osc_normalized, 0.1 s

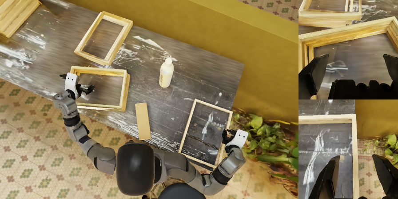R 130 -429 68, 71 -25 -66, -35 -94 -3, 49. L 365 278 146, 72 -31 -62, -37 -93 3, 81. Camera 30 -41 917, 31 1 -95, 0 -100 -1

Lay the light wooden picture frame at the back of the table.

[-0.005, 0.003, -0.009, 0.001, -0.001, -0.009, -0.20, 0.000, 0.000, 0.000, 0.000, 0.000, 0.000, -1.00]
